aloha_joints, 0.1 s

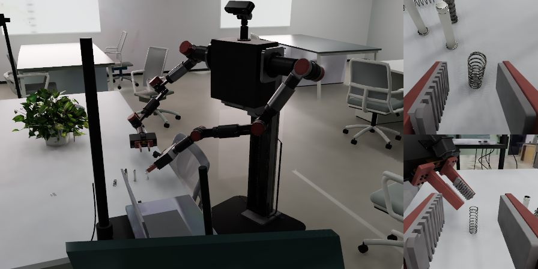R joints 121 -46 -145 -60 -11 -53 56, 467 -273 113, 51 86 -6, 86 -51 0, 34. L joints -110 -115 148 -48 1 29 -6, 521 -152 66, 41 -65 -64, -85 -53 -1, 30. Torso joints 617. Base. Camera 1539 1265 868, -65 -68 -34, -72 69 0
[-1.912, -2.013, 2.587, -0.831, 0.017, 0.503, -0.102, 0.43, 2.114, -0.804, -2.529, -1.041, -0.185, -0.923, 0.983, 0.49, 0.617, 0.000, 0.000, 0.000]

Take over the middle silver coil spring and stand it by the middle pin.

[-1.883, -1.913, 2.617, -1.069, -0.020, 0.641, -0.102, 0.43, 2.114, -0.804, -2.529, -1.041, -0.185, -0.923, 0.983, 0.49, 0.617, 0.000, 0.000, 0.000]
